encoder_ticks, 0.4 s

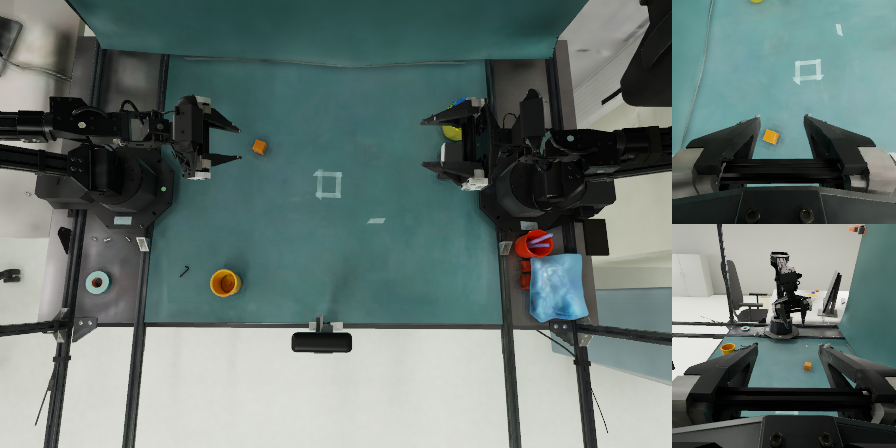R joints -1 -55 68 -1 -14 1, 1 -179 306, 2 100 2, 100 -2 2, 66. L joints 8 -41 60 4 21 9, 47 182 188, 12 -75 -64, -98 0 -18, 47. Camera -257 -21 941, 18 0 -98, 0 -100 0
2036,1425,2821,2035,1885,2055,66,2135,1576,2728,2090,2286,2156,47

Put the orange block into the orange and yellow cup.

2036,1425,2821,2035,1885,2055,66,2196,1736,2631,2067,2423,2282,46
